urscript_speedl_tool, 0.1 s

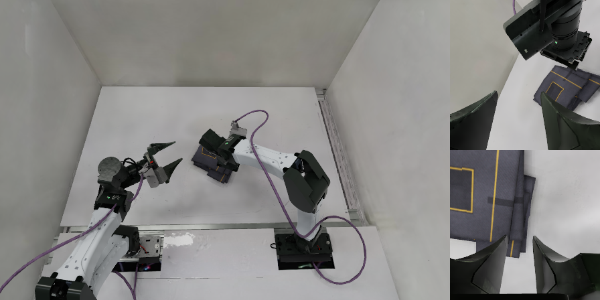R 46 868 432, 18 85 50, 94 0 -33, 32. L -138 686 377, 88 -3 47, 36 68 -64, 54. Camera 955, 3 87 49, 100 -3 0

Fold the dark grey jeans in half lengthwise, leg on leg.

speedl(in_tool([0.000, 0.000, 0.000, -0.02, 0.01, -0.01]), a=5) # right
rq_move(163) # right
speedl(in_tool([0.000, 0.000, 0.000, 0.00, 0.00, 0.00]), a=5) # left
rq_move(94) # left
